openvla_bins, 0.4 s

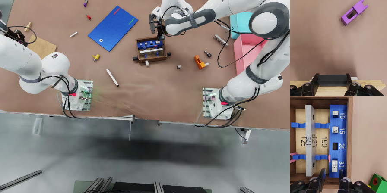R 101 -428 1047, -10 23 97, -15 -96 22, 26. L -844 -350 1007, -5 20 98, 19 -96 21, 51. Camera 1035, 0 -22 -98

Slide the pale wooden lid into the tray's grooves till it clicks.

128 128 128 128 128 128 75 131 92 111 134 106 141 33
